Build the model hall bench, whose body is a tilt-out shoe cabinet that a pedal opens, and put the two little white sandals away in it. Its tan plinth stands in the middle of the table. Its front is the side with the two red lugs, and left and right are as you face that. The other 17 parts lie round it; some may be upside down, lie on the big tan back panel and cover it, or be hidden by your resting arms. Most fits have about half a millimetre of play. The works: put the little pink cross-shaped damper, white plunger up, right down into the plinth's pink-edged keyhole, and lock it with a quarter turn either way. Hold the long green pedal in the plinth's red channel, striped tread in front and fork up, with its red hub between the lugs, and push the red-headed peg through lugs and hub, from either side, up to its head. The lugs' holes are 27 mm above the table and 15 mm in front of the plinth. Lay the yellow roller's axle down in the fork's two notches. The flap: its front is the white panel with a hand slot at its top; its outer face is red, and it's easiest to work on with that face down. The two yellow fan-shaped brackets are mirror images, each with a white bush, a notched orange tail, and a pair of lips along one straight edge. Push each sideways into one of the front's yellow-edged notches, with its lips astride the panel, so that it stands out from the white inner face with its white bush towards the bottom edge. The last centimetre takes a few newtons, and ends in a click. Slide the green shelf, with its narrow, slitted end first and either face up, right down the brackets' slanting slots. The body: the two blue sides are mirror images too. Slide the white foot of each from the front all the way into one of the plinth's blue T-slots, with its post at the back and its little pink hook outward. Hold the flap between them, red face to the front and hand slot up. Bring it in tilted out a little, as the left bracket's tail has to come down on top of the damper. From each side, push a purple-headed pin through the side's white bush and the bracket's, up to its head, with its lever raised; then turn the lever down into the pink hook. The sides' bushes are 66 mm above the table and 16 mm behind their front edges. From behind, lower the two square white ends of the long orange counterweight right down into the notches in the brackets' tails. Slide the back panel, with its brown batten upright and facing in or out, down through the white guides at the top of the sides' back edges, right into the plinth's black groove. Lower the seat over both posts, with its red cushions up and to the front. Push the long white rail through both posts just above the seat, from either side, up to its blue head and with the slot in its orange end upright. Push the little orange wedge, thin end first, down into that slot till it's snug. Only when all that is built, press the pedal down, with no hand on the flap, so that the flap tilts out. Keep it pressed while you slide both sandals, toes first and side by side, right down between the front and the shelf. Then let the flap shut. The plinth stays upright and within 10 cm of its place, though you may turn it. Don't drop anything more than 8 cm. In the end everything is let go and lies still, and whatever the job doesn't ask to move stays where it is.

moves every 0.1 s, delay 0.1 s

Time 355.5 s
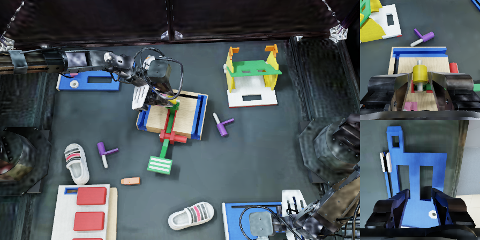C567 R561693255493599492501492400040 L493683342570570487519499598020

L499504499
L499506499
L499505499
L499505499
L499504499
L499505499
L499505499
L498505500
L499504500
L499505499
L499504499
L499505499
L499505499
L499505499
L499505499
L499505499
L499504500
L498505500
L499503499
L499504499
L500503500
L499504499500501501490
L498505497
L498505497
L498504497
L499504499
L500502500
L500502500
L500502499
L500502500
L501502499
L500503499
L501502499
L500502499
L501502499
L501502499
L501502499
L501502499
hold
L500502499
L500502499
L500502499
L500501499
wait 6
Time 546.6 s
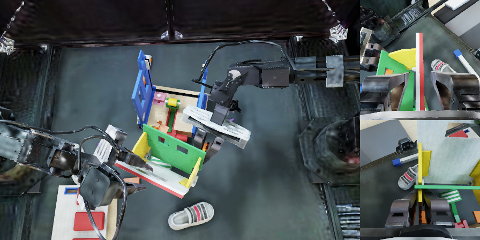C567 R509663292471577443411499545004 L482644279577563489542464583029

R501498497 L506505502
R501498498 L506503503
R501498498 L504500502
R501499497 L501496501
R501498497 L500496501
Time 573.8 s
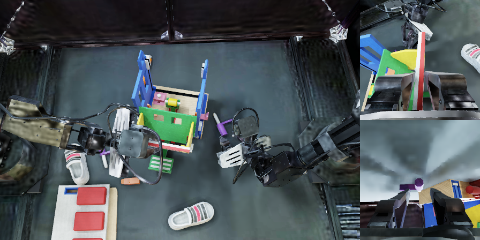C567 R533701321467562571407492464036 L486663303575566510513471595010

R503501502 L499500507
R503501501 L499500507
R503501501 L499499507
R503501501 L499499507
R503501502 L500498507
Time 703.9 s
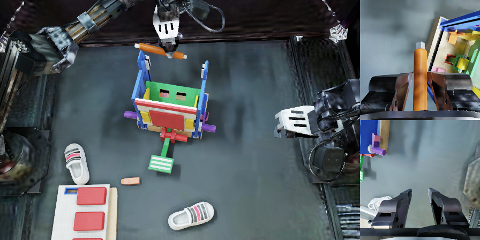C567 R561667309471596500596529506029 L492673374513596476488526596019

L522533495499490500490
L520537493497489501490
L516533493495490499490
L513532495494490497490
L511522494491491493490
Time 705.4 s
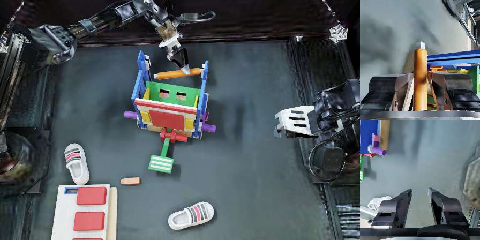C567 R561667309471596500596529506029 L504687367556558441487576563019

L504488498498500496490
L502492498
L502493498
L502493499
L502493498
L502493499
L502493499
L501494499
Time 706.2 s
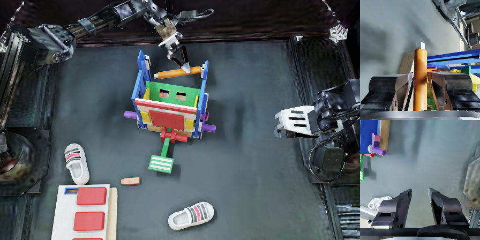C567 R561667309471596500596529506029 L505685367558555439489579561019

L501494499
L501494499
L501494499
L501495499
L501495499
L500496500
L501496499
L501496499
L501495499
L501495499
L501495500
L501496499
L500496500
L500496499
L501496500
L501496500
L500496500
L500497500
L501497499
L499500497
L497504494499501500490
L497504489499503500490
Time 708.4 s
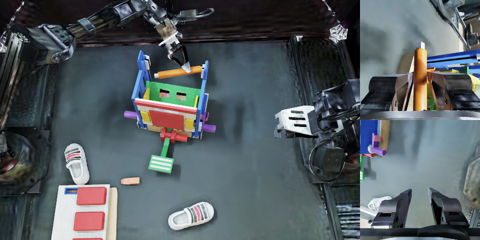C567 R561667309471596500596529506029 L505684367558554439490579561019

L497503485499504500490
L498502483499504500490
L497502482499505500490
L497502482499505500490
L496502483499505500490
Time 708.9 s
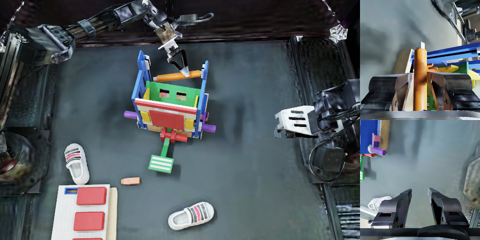C567 R561667309471596500596529506029 L504685363556553437493579560019

L496502484500505501490
L496502485500506501490
L496502488500505501490
L497502489500504501490
L497502491
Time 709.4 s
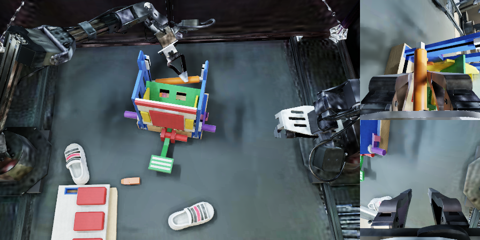C567 R561667309471596500596529506029 L503685359553553433497580560019

L498500495500502500490
L500499498500501499490
hold
L500499498
hold
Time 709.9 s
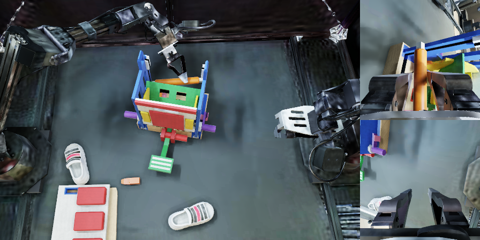C567 R561667309471596500596529506029 L503685359552553433498580561019

L500500497
L500499498
hold
hold
hold
L500500498
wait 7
L497506497500500502490
L494512495499501504490
L495509492499502503490
L496503489500503502490
L496502488500504501490
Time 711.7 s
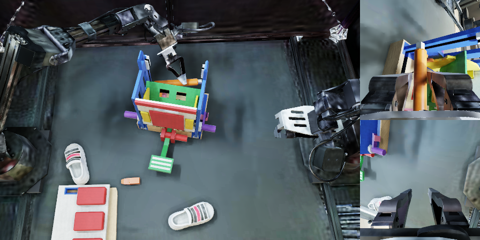C567 R561667309471596500596529506029 L502686358551553432497580560019

L497501489500504501490
L496502489500504501490
L496503489500504501490
L496502491500503501490
L497502494
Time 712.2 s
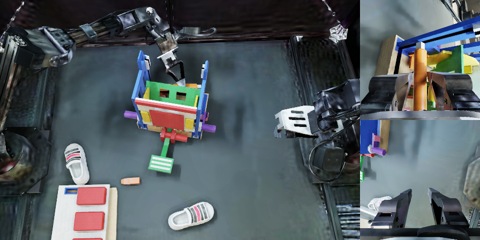C567 R561667309471596500596529506029 L501686354547553430500579561019

L498501498
L500499502500500500490
L500499502
L500500502
hold
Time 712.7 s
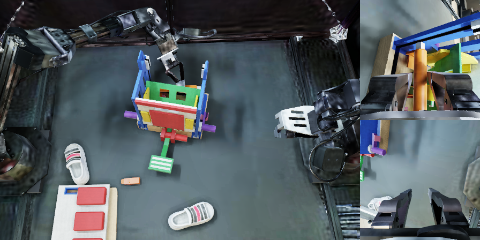C567 R561667309471596500596529506029 L501686353546553429501579561019

L501500503
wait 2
L501500503
hold
L500501502
hold
L500502501
L500502501
L500502501
L499502501
L499502502
L500502501
L500502500
L500502501
hold
L499503501
L499502501
hold
L499502501
L500502501
L499503502
L499505499500501501490
L498510498499503501490
L498510494499506501490
L498510491499509501490
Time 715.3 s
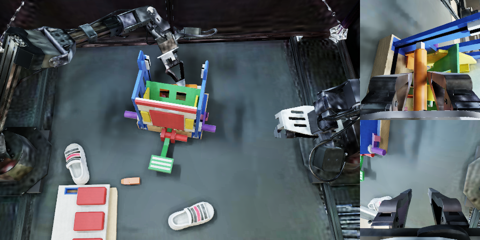C567 R561667309471596500596529506029 L501685353545553429503579561019

L498509489499510501490
L498510488499511501490
L499510489500509501490
L499509491500508501490
L500505495500504501490
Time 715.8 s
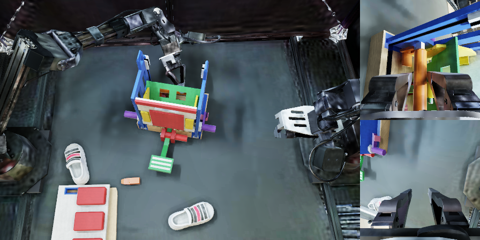C567 R561667309471596500596529506029 L500686350536553423510580560019

L501502497500502500490
L501502498
L500504498
L500503498
L500504498
L500504498
L500504498
L500504498
L500504498
L500503498
L500503499
L500502499
L500503499
L500503498
L500503499
L500503498
L500503498
L500504499
L500504498
L500503499
L500503498
L500503498
L500503498
L501502498
L500503498
L500504498
L501506496
L502510496499501501490
L501513494
L499514492498501503490
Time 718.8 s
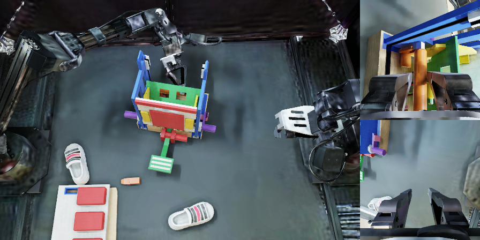C567 R561667309471596500596529506029 L501687349535553423512579560019

L499513494
L498515494
L498513497
L498514496
L498514495
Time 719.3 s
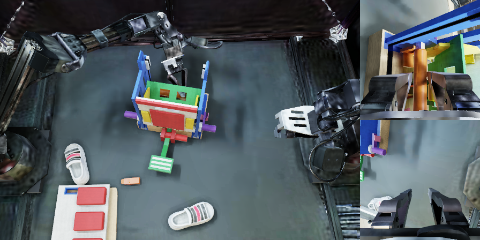C567 R561667309471596500596529506029 L501689349534553422512580559019

L498513495
L499506498500501501490
L500500499501500500490
hold
hold
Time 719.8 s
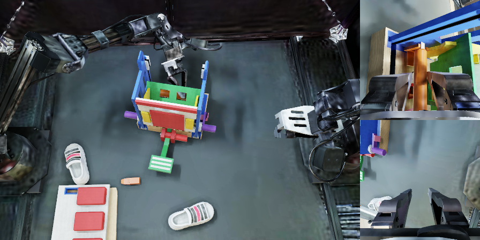C567 R561667309471596500596529506029 L501691349534553422511580560019

L499501498
hold
hold
L499500498
hold
hold
L499498499
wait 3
L500498499
L501497499
hold
L500501499499501500490
L500504499
L500506501
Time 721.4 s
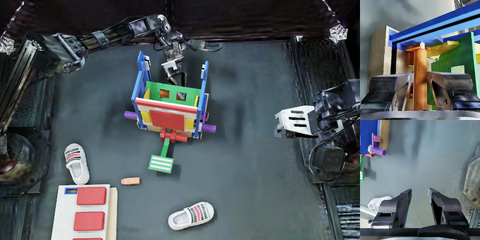C567 R561667309471596500596529506029 L501691348534553422511580560019

L500507502
L500508503
L501511503499499500490
L501512502
L501512502
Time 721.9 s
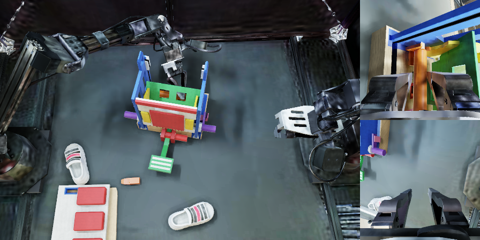C567 R561667309471596500596529506029 L501692348534553422512579560019

L500513502
L499512502
L499510501
L499507500
L499507500
L500509501
L499508500
L499508501
L499508501
L500508500
L499508500
L499508500
L499508500
L499508501
L499508500
L499508500
L499509500
L499508501
L499507501
L499505501
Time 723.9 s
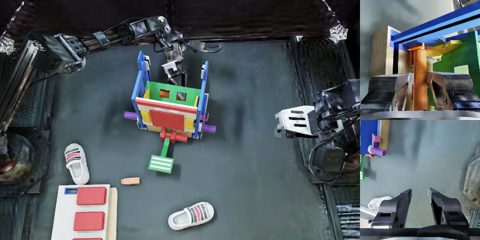C567 R561667309471596500596529506029 L501693348534553422512580559019

L500504501
L499505501
L499504500
L499504501
L499504500
L499504500
L499503501
L499504501
L499503501
L499506501
L498509503499501502490
L498508504
L499506506
L499506506
L499504506
